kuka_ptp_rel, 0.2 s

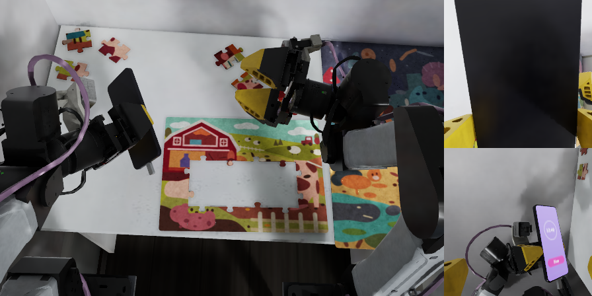R joints 6 105 33 75 -72 91, 330 -40 182, 22 98 2, 4 1 -100, 94. L joints 1 55 23 -12 35 -40, 262 140 125, 61 -56 -57, 13 -63 76, 74. Camera -17 10 730, 39 -3 -92, 4 -100 5

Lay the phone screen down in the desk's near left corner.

R: PTP_REL {A1 -0.01, A2 -0.17, A3 0.04, A4 -0.26, A5 -0.04, A6 0.00}
R: GRIP(94.3)
L: PTP_REL {A1 0.69, A2 0.66, A3 2.34, A4 -6.91, A5 -5.20, A6 6.68}
L: GRIP(61.9)
